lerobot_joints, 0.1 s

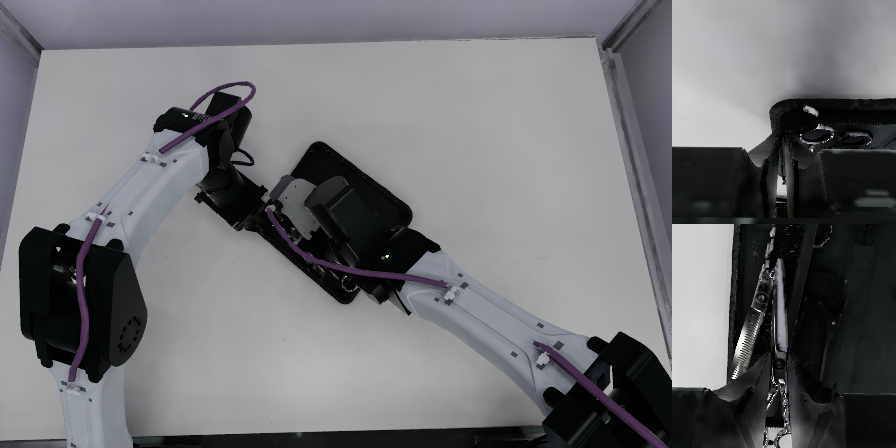R joints 42 111 74 -17 -7 -9, 329 18 50, 35 49 -80, 81 -58 0, 12. L joints -18 134 107 -68 10 -64, 374 128 15, -14 -14 -98, 74 -67 -1, 2. Camera 152 0 761, 29 0 -96, -2 -100 0
{"right_j1.pos": 42.1, "right_j2.pos": 111.3, "right_j3.pos": 74.5, "right_j4.pos": -17.3, "right_j5.pos": -7.1, "right_j6.pos": -9.1, "right_grip.pos": 14, "left_j1.pos": -17.6, "left_j2.pos": 134.4, "left_j3.pos": 107.0, "left_j4.pos": -68.4, "left_j5.pos": 10.3, "left_j6.pos": -64.5, "left_grip.pos": 3}

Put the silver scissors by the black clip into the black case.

{"right_j1.pos": 42.3, "right_j2.pos": 113.1, "right_j3.pos": 77.7, "right_j4.pos": -16.5, "right_j5.pos": -8.7, "right_j6.pos": -10.1, "right_grip.pos": 0, "left_j1.pos": -17.6, "left_j2.pos": 134.4, "left_j3.pos": 107.0, "left_j4.pos": -68.4, "left_j5.pos": 10.3, "left_j6.pos": -64.5, "left_grip.pos": 0}
